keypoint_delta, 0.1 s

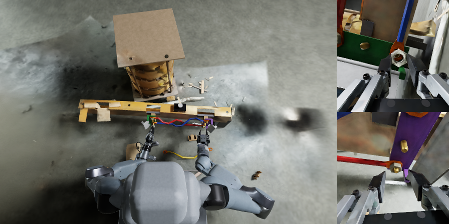R 278 1286 343, 17 49 86, 97 -26 -4, 39. L -104 1328 382, 26 -8 96, 26 96 1, 25. Camera 1546, 1 93 36, 100 -1 0

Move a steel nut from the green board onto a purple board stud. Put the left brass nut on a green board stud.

R500500500496501501504499500 L501497499496487501503514501
